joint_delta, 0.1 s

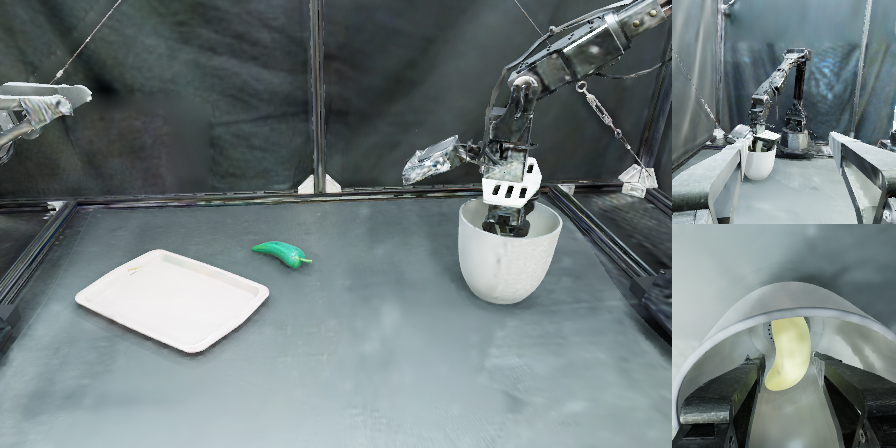R joints -27 -4 41 -1 53 2, 127 -227 58, -1 -1 -100, 89 -47 0, 37. L joints 6 -81 87 1 -24 -8, 28 244 296, 9 -95 30, -99 -6 12, 68. Camera -480 44 431, 88 -7 -47, -8 -100 0

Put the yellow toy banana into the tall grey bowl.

R499440443502605498504
